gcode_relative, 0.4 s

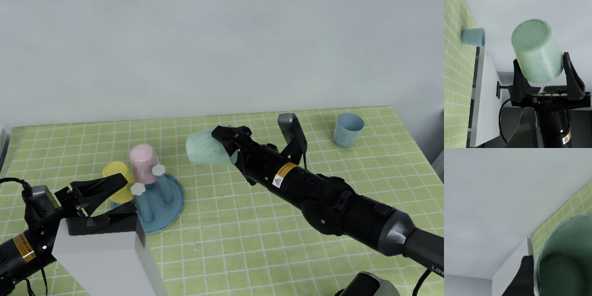R 263 -108 275, 78 57 -26, 0 -41 -91, 74. L 163 76 289, 59 -81 -3, 5 0 100, 69. Camera -130 -55 727, 65 -7 -76, -10 -100 0

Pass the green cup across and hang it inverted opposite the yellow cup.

T1 G91 G1 X-26.4 Y28.8 Z3.9 A9.1 B1.2 C5.3 S61.6
T2 G91 G1 X0.0 Y0.0 Z0.0 A0.0 B0.0 C0.0 S69.0
